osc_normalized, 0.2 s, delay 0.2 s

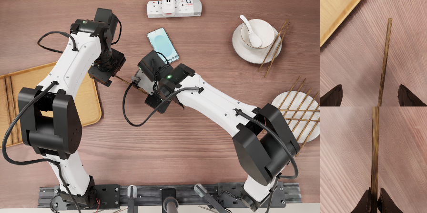R 296 35 76, 16 23 -96, 85 -53 1, 5. L 370 178 95, -1 -1 -100, 87 -49 0, 58. Camera 16 18 889, 30 1 -95, -1 -100 -1

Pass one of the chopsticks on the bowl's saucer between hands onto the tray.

[-0.014, 0.023, 0.032, 0.025, -0.001, 0.020, 1.00, -0.007, 0.005, -0.009, 0.011, 0.017, 0.000, -0.20]
